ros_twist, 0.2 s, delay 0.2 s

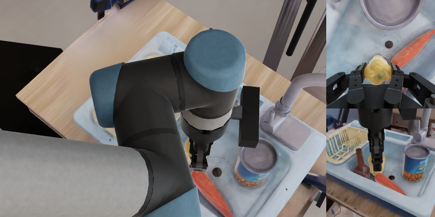R 373 -110 75, 0 0 -100, -84 -55 0, 43. Camera 100 -256 813, 35 30 -89, 64 -77 0

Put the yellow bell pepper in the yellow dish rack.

twist: {linear: {x: -0.001, y: 0.000, z: 0.214}, angular: {x: 0.00, y: 0.00, z: 0.00}}
gripper: {position: 0.003}
